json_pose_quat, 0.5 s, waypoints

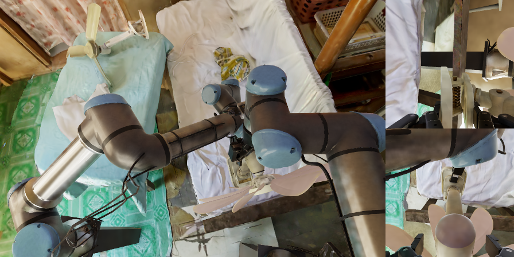R 320 -225 345, -23 -11 -97, 43 -90 0, 87. L 380 -206 102, -88 -21 -43, -41 -14 90, 45. Camera 114 -103 1026, 38 10 -92, 13 -99 -5
{"right": {"position": [0.320, -0.225, 0.345], "rotation": [0.030, 0.967, 0.217, -0.127], "gripper": 0.087}, "left": {"position": [0.380, -0.206, 0.102], "rotation": [0.411, 0.675, -0.509, -0.341], "gripper": 0.045}}

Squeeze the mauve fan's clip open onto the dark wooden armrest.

{"right": {"position": [0.366, -0.262, 0.438], "rotation": [-0.005, 0.969, 0.211, -0.127], "gripper": 0.088}, "left": {"position": [0.378, -0.207, 0.096], "rotation": [0.423, 0.667, -0.504, -0.349], "gripper": 0.008}}
